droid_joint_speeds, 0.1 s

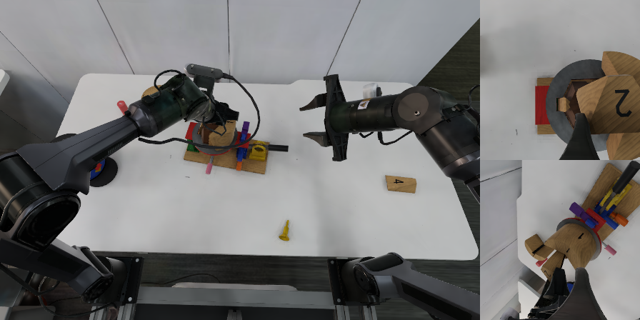R joints 15 71 -65 22 53 77, 300 -158 326, 45 48 -76, -79 -18 -58, 50. L joints -39 101 -81 21 48 -37, 384 73 240, 50 -8 -86, -19 -98 -3, 55. Camera -12 3 765, 44 -2 -90, 0 -100 2

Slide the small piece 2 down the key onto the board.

[0.00, 0.00, 0.00, 0.00, 0.00, 0.00, 0.49, 0.01, 0.02, 0.03, 0.01, -0.04, -0.01, 0.86]
